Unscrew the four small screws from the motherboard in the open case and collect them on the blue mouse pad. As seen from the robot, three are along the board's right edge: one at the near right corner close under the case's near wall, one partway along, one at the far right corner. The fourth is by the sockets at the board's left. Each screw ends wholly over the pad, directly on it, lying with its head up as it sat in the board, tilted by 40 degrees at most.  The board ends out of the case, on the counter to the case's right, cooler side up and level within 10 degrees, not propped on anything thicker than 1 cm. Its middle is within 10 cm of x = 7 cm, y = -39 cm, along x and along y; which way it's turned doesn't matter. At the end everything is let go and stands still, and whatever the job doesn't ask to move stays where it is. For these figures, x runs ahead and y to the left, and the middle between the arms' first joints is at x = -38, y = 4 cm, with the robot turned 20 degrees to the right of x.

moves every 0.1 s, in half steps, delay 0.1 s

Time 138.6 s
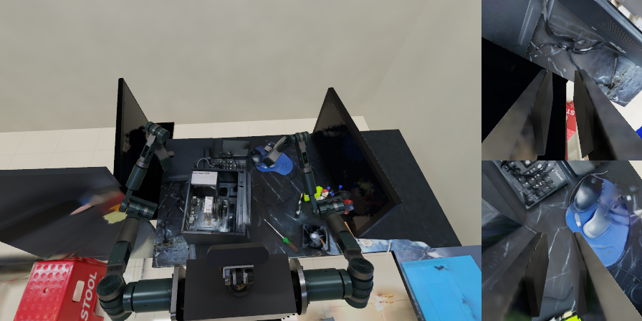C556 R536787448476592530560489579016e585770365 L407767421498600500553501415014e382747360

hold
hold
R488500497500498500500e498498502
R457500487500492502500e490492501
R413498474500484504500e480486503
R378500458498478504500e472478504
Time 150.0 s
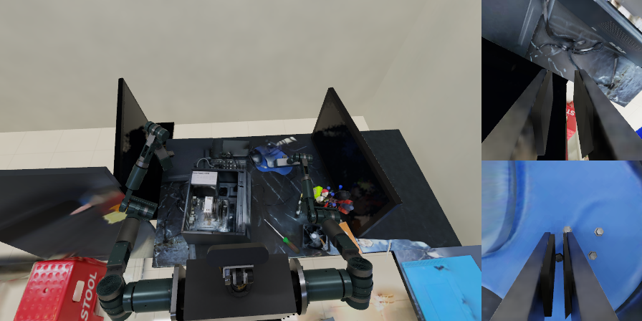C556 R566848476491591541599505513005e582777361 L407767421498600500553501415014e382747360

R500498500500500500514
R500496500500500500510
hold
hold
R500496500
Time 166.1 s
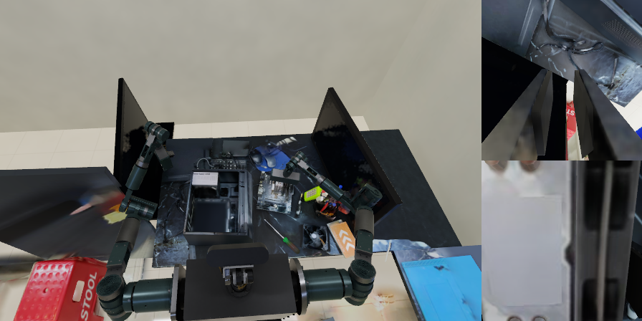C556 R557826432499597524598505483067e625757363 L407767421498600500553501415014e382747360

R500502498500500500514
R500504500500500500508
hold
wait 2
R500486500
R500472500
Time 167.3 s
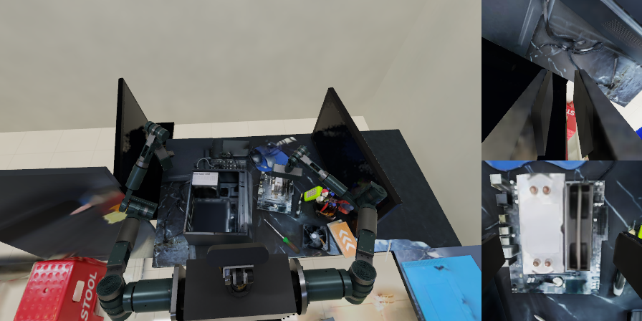C556 R557810430499597525598506483082e628750364 L407767421498600500553501415014e382747360

R525414482510500499500
R523430483508500499500
R517444489508500499500
R511462491
R508474495
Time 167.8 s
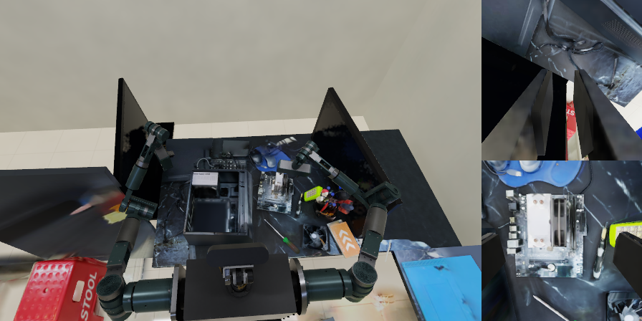C556 R562791426500595531598506483082e634742363 L407767421498600500553501415014e382747360

R504488498
hold
hold
hold
hold
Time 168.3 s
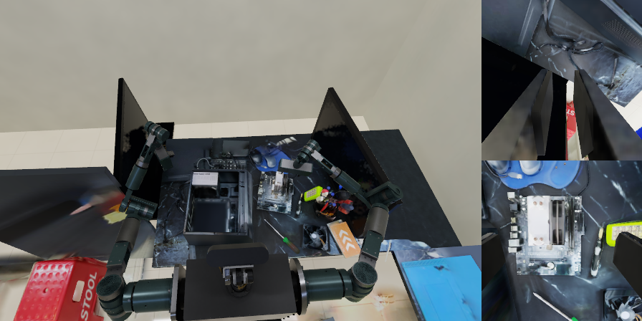C556 R563789426500595532598506483082e635741362 L407767421498600500553501415014e382747360

hold
hold
hold
hold
hold
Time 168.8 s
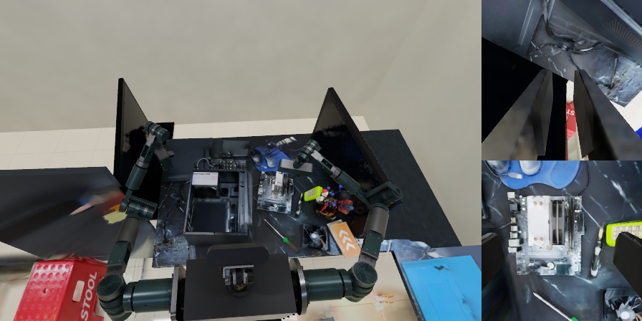C556 R563789426500595532598506483082e635741362 L407767421498600500553501415014e382747360

hold
hold
hold
hold
hold
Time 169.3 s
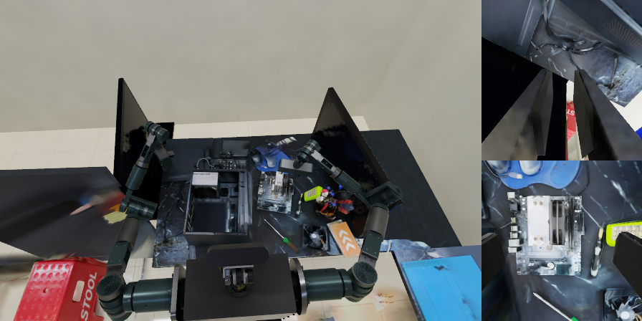C556 R563789426500595532598506483082e635741362 L407767421498600500553501415014e382747360

done
